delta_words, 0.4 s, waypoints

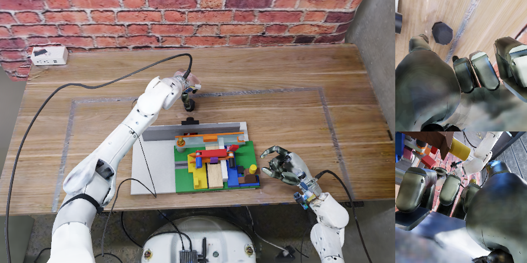R 205 930 402, -87 -49 -5, 6 0 -100, 29, tips 41 -141 240, 43 -179 240, 32 -140 150, 53 -143 142, 67 -149 120. L -31 1027 710, -2 100 2, 27 -2 96, 59, tips -13 133 242, -12 203 239, 4 149 142, 22 154 132, 41 162 118. Camera 1123, 0 88 48, 100 0 0

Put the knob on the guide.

R right 0 tipaway 0 open 2t500499500 L left 6 down 14 away 16 tipnear 1 ccw 7 tipright 1 open 3t500500500i500500500r500500500l500500500
